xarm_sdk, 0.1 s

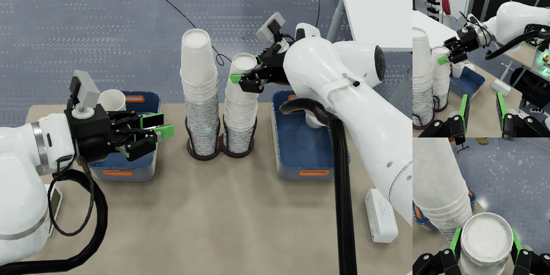R 682 -82 326, 48 72 -50, 84 -55 0, 68. L 426 85 454, 41 -87 -26, -82 -48 33, 44. Camera 0 -4 1058, 55 1 -83, 0 -100 -2
right.set_servo_cartesian([682.0, -81.7, 326.0, 179.7, -59.8, 57.0])
right.set_gripper_position(651)
left.set_servo_cartesian([425.9, 84.7, 453.6, 128.2, -65.6, -10.4])
left.set_gripper_position(416)

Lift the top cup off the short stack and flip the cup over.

right.set_servo_cartesian([679.9, -83.5, 384.8, 180.1, -59.4, 56.8])
right.set_gripper_position(648)
left.set_servo_cartesian([425.7, 84.6, 453.7, 128.1, -65.6, -10.3])
left.set_gripper_position(420)
